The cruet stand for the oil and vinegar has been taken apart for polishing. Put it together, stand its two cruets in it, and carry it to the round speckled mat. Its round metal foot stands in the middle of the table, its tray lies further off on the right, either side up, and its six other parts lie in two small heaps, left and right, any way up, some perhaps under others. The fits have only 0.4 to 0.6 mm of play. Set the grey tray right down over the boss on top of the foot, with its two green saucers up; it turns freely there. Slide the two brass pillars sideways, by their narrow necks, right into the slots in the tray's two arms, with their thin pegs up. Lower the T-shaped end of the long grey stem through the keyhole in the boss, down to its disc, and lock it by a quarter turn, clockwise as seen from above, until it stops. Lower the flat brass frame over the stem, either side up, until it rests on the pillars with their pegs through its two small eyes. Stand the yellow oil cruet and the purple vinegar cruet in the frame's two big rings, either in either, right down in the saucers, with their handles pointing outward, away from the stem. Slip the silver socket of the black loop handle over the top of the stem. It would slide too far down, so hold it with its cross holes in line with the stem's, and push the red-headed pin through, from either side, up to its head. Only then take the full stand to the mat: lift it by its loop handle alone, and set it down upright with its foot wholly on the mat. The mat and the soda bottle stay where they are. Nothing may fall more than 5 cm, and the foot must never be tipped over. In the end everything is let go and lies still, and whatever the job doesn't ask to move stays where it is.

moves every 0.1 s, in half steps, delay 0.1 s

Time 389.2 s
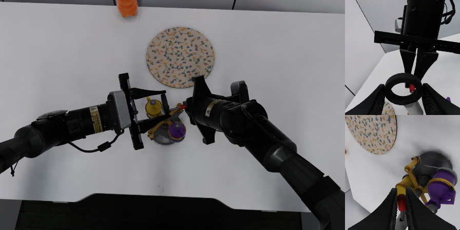C572 R510682311459581543521554418009 L494670310595517525517538409045

R498500504
R500500504
R500502504
R500502504
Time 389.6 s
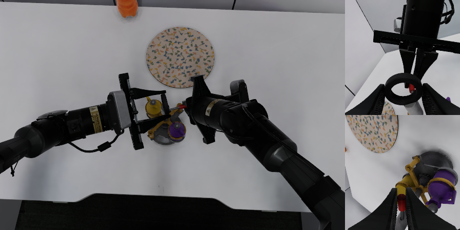C572 R510682311459580543522554419009 L494670310595517525517538409045

hold
hold
hold
hold
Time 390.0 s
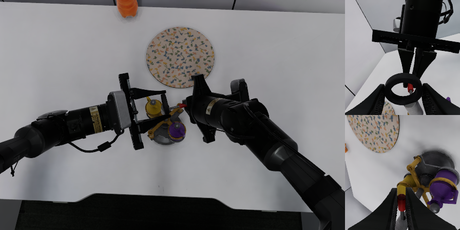C572 R510682312458580543521554419009 L494670310595517525517538409045

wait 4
R502500498
R504498498
R504500498
hold
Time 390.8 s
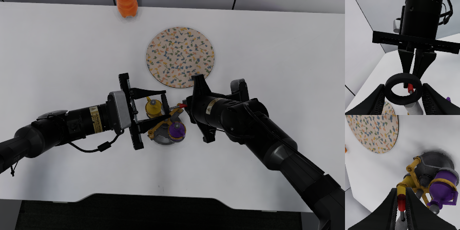C572 R510682312458580543521554419009 L494670310595517525517538409045

hold
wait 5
R500500496
R498498496
R498498496
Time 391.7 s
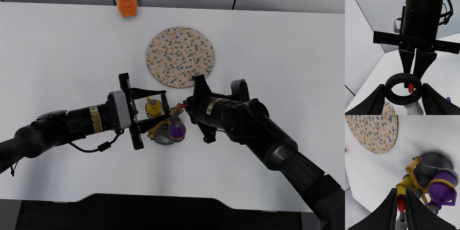C572 R511682312458580542522554419009 L494670310595517525517538409045

hold
hold
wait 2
R496500498
R492500498
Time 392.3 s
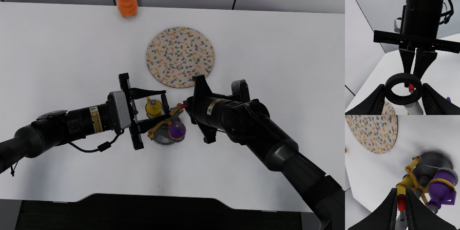C572 R511682311458580543521554418009 L494670310595517525517538409045

R488500497
R486500497
R490498498
R490498500
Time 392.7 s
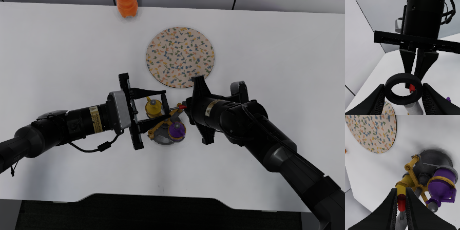C572 R510682311459581543520553418009 L494670310595517525517538409045

R490498500
R490498500
R490498500
R490498500
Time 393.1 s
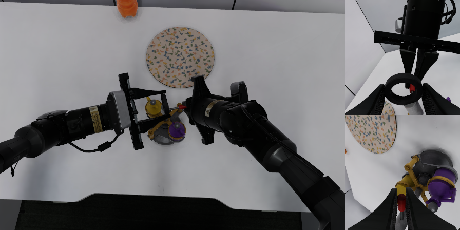C572 R510682311459581543519553418009 L494670310595517525517538409045

R492498500
R492498500
R492500498
hold
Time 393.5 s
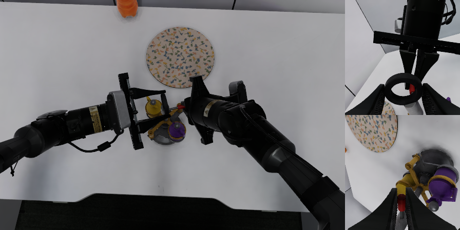C572 R509682311459580543521554418009 L494670310595517525517538409045

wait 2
R494500498
R490500498
R490500498
R492500496
R494500496
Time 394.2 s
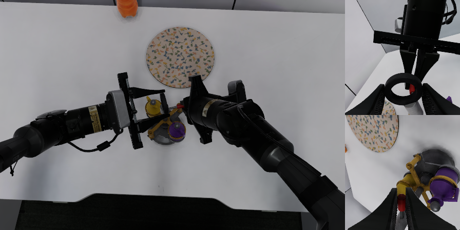C572 R509682311459580543521554419009 L494670310595517525517538409045

R494500496
R494500496
R494500496
R494500496
R494500496
R494500496
R494500496
R496500496
R496500496
R496500498
R496500498
R496500496
R496500496
R496500498
R496500498
R500500500
R504500502 L500500500
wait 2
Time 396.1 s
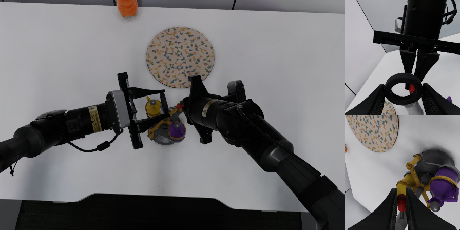C572 R509682311459580543521554419009 L494670310595517525517538409045

hold
hold
hold
hold
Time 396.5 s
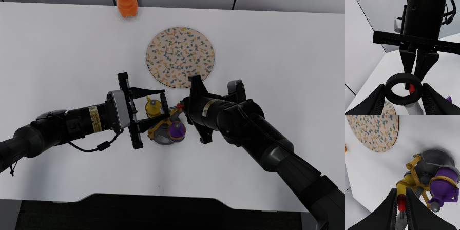C572 R509682311459580543521554419009 L494670310595517525517538409045

L500500500500504500490
L500500500500508500490
L500500500500512500490
L498500498500514500490
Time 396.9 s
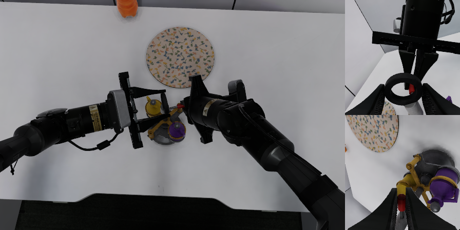C572 R509682311459580543521554419009 L494670310596518523515539409045

L498500498500512498490
L498500498500510498490
L498500498500502498490
L498498498500496498490
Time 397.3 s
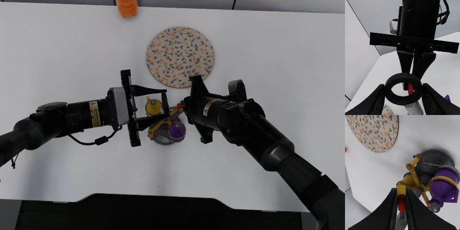C572 R509682311459580543521554419009 L494670310597518518510539408045

L498500498500490498490
L498500498500486498490
L498500498500484498490
L498500498500484500490
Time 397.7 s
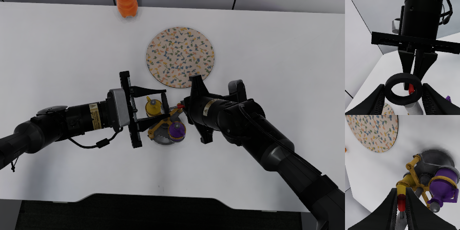C572 R509682311459581543521554419009 L494670310596517523515539409045

L498500500500484500490
L498500500500484500490
L498500500500488500490
L498500500500492500490
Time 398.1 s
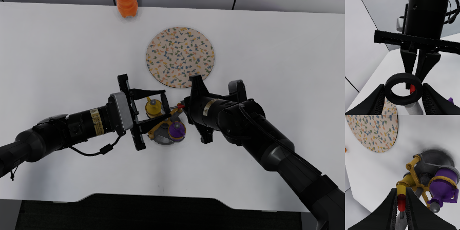C572 R509682311459581543521554418009 L494670310594517530522539410045

L496500500500500500490
L496500500500506500490
L496500500500510500490
L496500500500514498490
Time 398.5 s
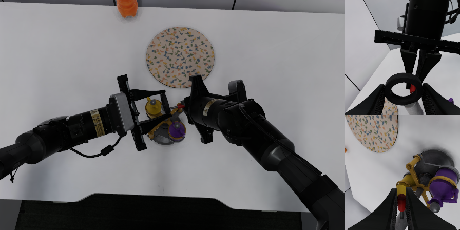C572 R509682311459581543521554418009 L494670310594518530522539411045

L496500500500512498490
L496498500500506498490
L496498500
hold
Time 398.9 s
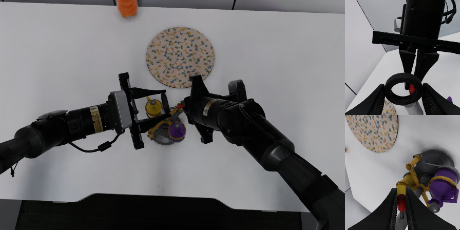C572 R509682311459581543521554418009 L494670310595518526517539410045

L496500500
hold
hold
hold
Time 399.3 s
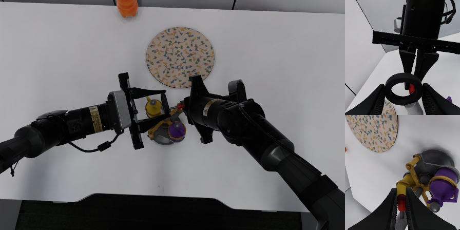C572 R509682311459581543521554419009 L494670310595517525517539409045

hold
hold
L500500500500506500490
L500498500500512500490
L500498498500520500490
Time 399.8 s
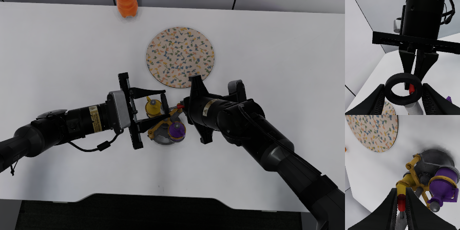C572 R509682311459581543521554419009 L494670310596517524516539409045

L500498498498524500490
L500498498498526502490
L500498498500526502490
L502498498500510500490
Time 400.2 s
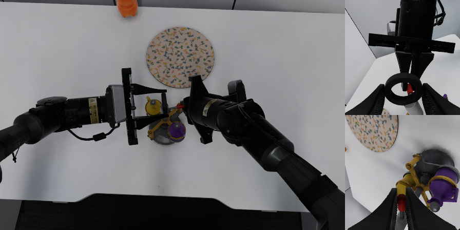C572 R509682311459581543521554419009 L494670311598517511504538408045

L502498498500492500490
L502498498502480500490
L502500498502474500490
L502500500502472502490
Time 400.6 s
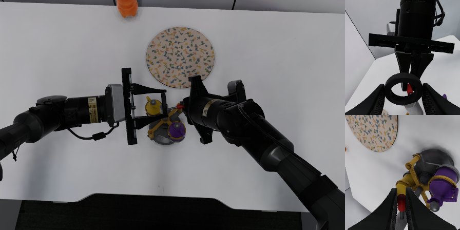C572 R509682311459581543521554419009 L494670310598516513506538408045

L502500500500470502490
L502502500500470502490
L502502502500470502490
L502502502502470502490
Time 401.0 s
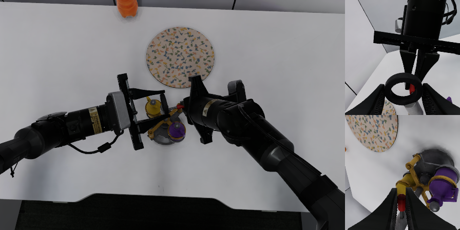C572 R509682311459581543521554419009 L494671310595516528521538410045

L502502502502470502490
L500502500500484502490
L498502500500496502490
L498502500498510504490
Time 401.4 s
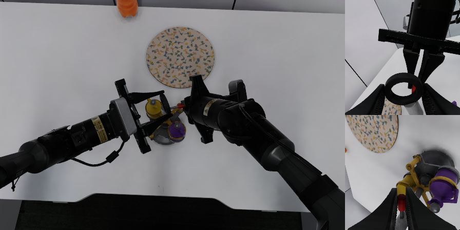C572 R509682311459581543521554418009 L494671310590515540531539413045

L498500500498518504490
L500500500498524502490
L500500500498526502490
L500500500498518500490
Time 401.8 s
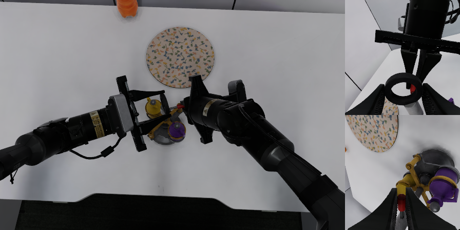C572 R509682311459581543521554419009 L494670310594517530522539411045

L500500500500508500490
hold
hold
hold
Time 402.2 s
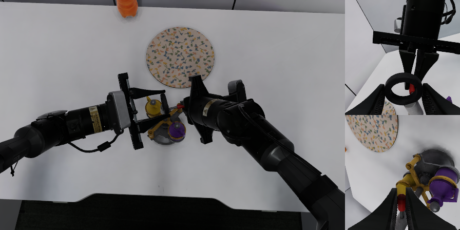C572 R509682311459581543521554419009 L494670310595517525517539409045

R504500502
R510502504
R514502503
R518502505
R518502505
R516502505
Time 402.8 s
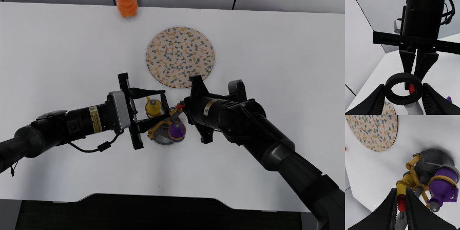C572 R509682311458580542521554419009 L494670310595516525517539409045

R516502505
R516500505
R516502505
R518502505
R514500503
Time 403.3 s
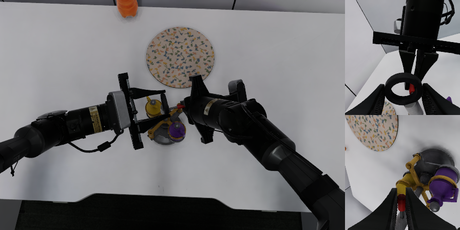C572 R509682311458580542521554419009 L494670310595516525517539409045

R512502501
R508502500
R504502500
R502504500
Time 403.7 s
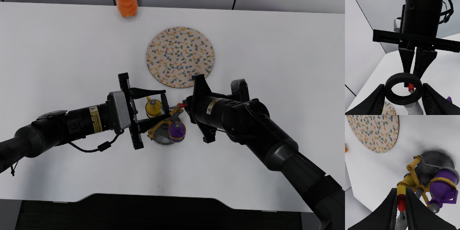C572 R510682312458580543521554419009 L494670310595516525517539409045

R502504500
R502504500
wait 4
R500502496500502500493 L500500500498504500490
R500504496500506500493 L500498500498508500490
L500498500498506500490
hold
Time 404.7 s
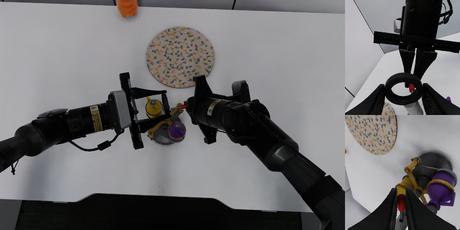C572 R511683311459581543520554418009 L495671310596517523515539409045

R496494500
R494494498
R496494498
R498496500
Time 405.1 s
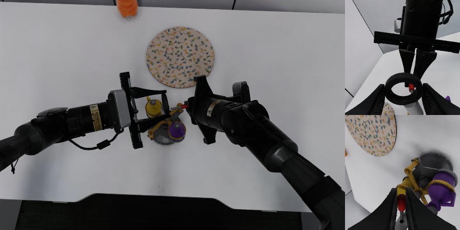C572 R511683311460581543519554418009 L495671310596518522514539409045

hold
hold
hold
L500498502
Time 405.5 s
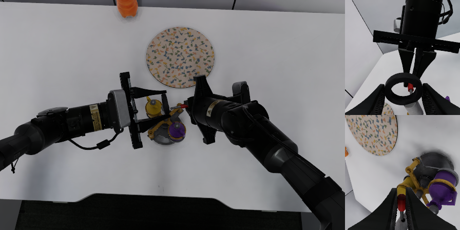C572 R511682311460580544518554418009 L495671310596517522514538409045

hold
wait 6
R498502500 L498504502
R498504500 L498506504
R498504500 L498506502
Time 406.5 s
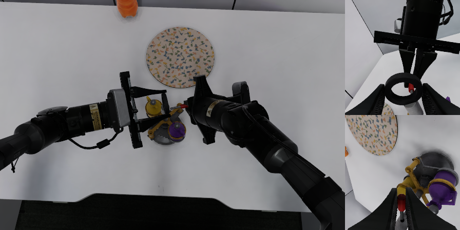C572 R511682311459580544518554418009 L494670310596517522514538409045

R500504500 L498504502
R500504500
R500504500
hold
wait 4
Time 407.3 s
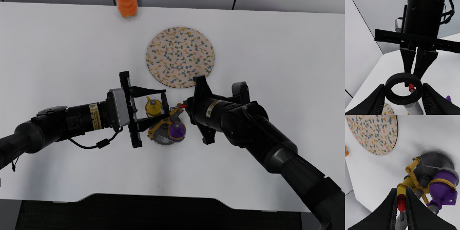C572 R511682311459580544518555418009 L494671311596517522514538409045

R500504500
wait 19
R494498500
R490498498
R488498499
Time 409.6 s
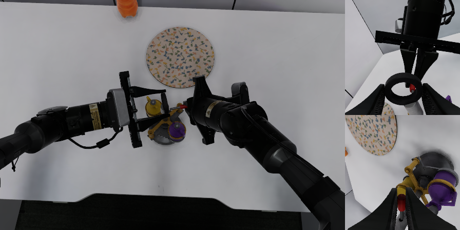C572 R510683311460580544519554418009 L494671311596517522514538409045

R486496501
R488494501
R488492503
R488492503
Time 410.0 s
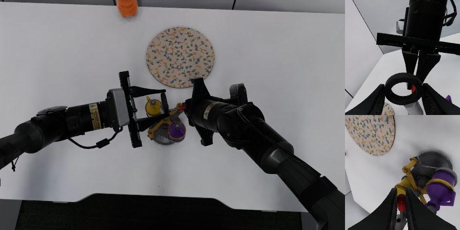C572 R510684311460581544519554418009 L494671311596517522514538409045

R488490503
R488490503
R488490503
R490490502
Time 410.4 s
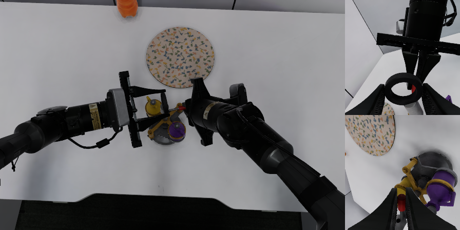C572 R510684311461581544519554418009 L494671311596517522514538409045

R490492500
R492492500
R492492500
R492494500
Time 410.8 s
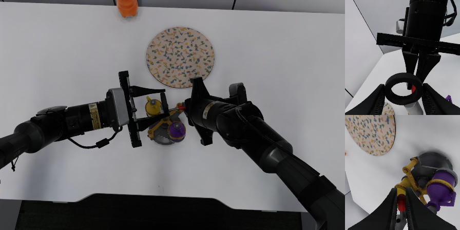C572 R510684311461581544519554418009 L494671311596517522515538408045

R494494500
R494494500
R494494500
R494494500
R494494500
R494496500
R496496500
R496496500
R496496500
R496496500
R496496500
R496496500
R496496500
R504498502
R514500505500500502493
R512500503
R512500503
R512500503
R512500503
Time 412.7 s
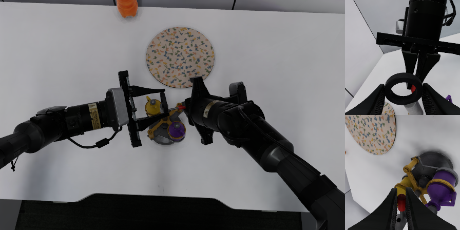C572 R510684311460581543520554418009 L494671311596517522515538409045

R512502503
R512502503
R510500502
R510500502
